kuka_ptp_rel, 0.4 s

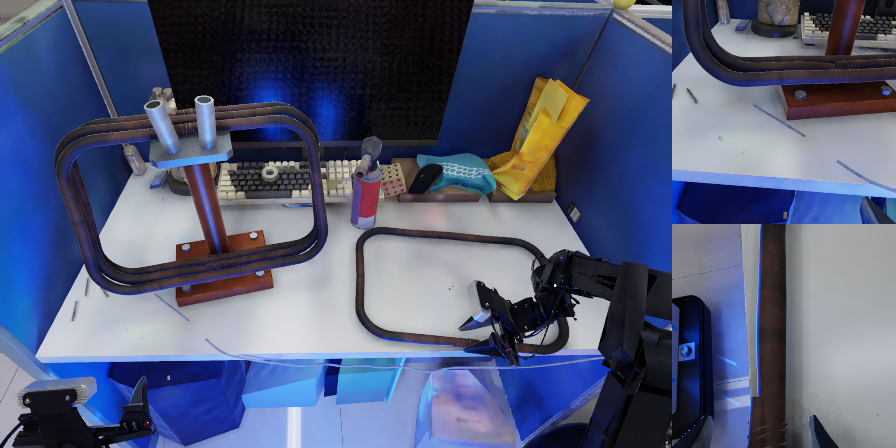R joints -21 122 80 -65 -45 -107, 345 -305 30, 4 73 -68, 98 -17 -13, 45. L joints -8 10 4 -8 -7 -4, 247 292 138, 97 -2 -25, 0 -100 5, 88. Camera -3 2 719, 69 -8 -72, -8 -100 4

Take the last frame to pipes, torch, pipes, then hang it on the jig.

R: PTP_REL {A1 0.09, A2 1.76, A3 -0.09, A4 1.16, A5 0.24, A6 -0.02}
R: GRIP(34.2)
